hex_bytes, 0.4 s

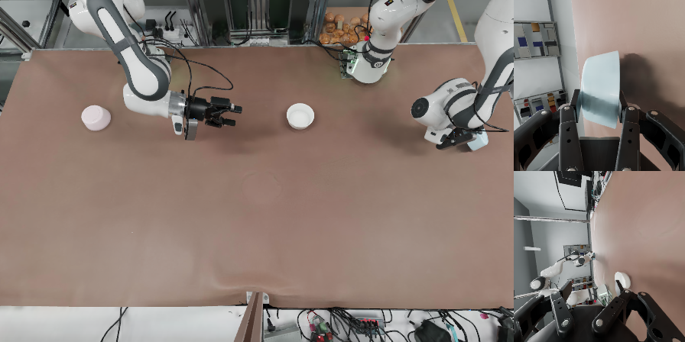R -82 769 466, 94 33 -3, -33 94 1, 88. L 846 958 489, 87 50 -3, -50 87 2, 46. Camera 1036, -2 94 33, 100 3 0

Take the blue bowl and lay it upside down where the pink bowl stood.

7FE8057FF80080080000C8038688227FF7FB7EE03C
